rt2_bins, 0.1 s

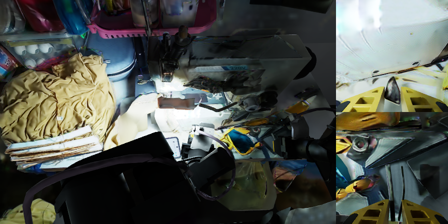R 251 -404 40, 43 9 -90, 3 -100 -9, 11. L 286 -132 58, 84 -24 -49, -25 -97 5, 15. Camera 57 2 639, 49 -6 -87, -7 -100 3

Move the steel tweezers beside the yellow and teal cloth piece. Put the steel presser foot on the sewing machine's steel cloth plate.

0 128 128 128 128 128 128 233 126 138 134 127 126 120 222
